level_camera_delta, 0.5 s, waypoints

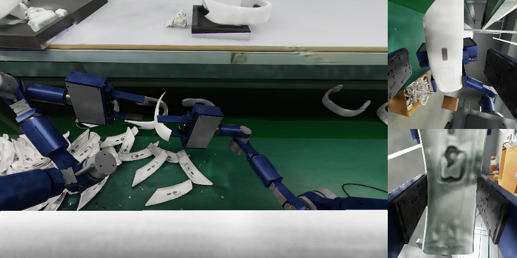R -98 379 315, -93 -33 -18, -30 94 -16, 43. L -167 362 366, 96 28 4, 28 -96 5, 70. Base. Head 0 51. Camera 676, 0 78 62, 100 0 0

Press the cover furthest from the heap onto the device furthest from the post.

R500500500500500500457 L534516500495499500499
